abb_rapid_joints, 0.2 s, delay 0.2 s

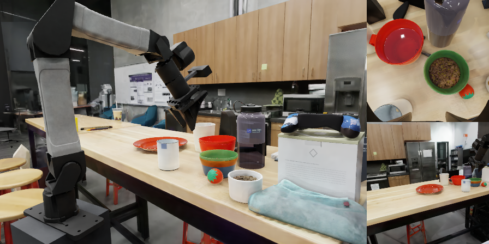R joints -19 88 77 -45 5 12, 342 -124 157, 50 -27 -82, -52 -85 -4, 53. Camera -265 -484 263, 84 52 -13, 52 -85 -3
MoveAbsJ [-18.9,87.6,76.9,-44.9,5.1,11.9], vmax, fine, tool0;
g_MoveTo 52.8;

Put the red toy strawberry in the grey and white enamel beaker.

MoveAbsJ [-32.2,86.0,68.1,-38.3,-11.7,-19.7], vmax, fine, tool0;
g_MoveTo 67.2;
